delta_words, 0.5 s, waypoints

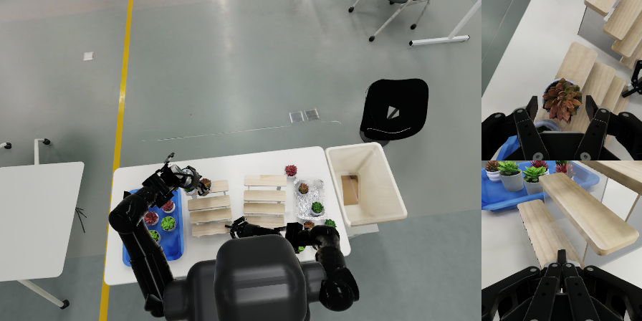R -80 1287 238, -83 49 28, 32 0 95, 0. L -178 1113 395, 29 94 18, 53 0 -85, 68. Camera 1356, -1 91 41, 100 1 0

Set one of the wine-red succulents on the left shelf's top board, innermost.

R right 1 down 2 near 2 tipaway 0 L left 76 up 44 near 23 tipaway 1 ccw 10 open 12
